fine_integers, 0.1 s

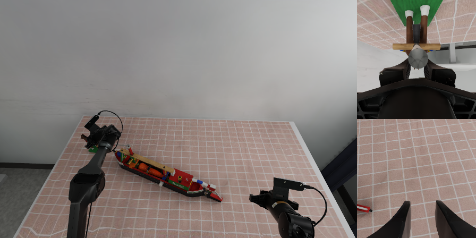R 255 -342 214, 67 -11 -73, -16 -99 1, 24. L 575 449 112, 32 75 -58, -93 37 -4, 24. Camera -43 -37 890, 70 2 -71, 3 -100 0
25527,-34213,21391,28570,-2235,11260,2399,57453,44923,11176,-12877,18624,6190,2397

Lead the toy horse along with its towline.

25528,-34208,21391,28586,-2262,11265,2436,56703,45252,9668,-12881,18718,6535,0
